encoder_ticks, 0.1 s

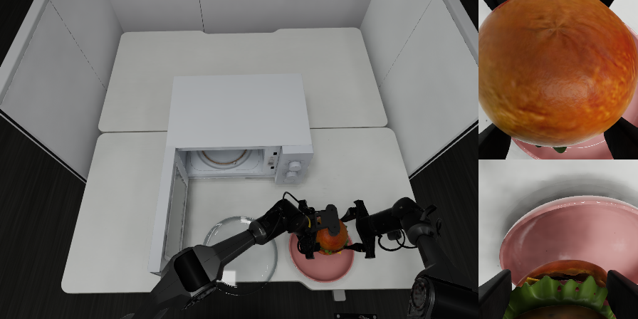R joints -17 94 -52 26 62 58, 263 -300 98, 1 43 -90, -100 1 -1, 76. L joints -56 132 -116 -15 54 41, 262 -194 114, 0 -44 -90, -100 0 0, 74. Camera 58 17 995, 46 1 -89, -2 -100 -2
1854,3115,1458,2344,2755,2709,76,1411,3548,731,1880,2660,2518,74

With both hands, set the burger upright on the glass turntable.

1965,3075,1512,2400,2727,2777,76,1423,3450,920,1837,2545,2592,75
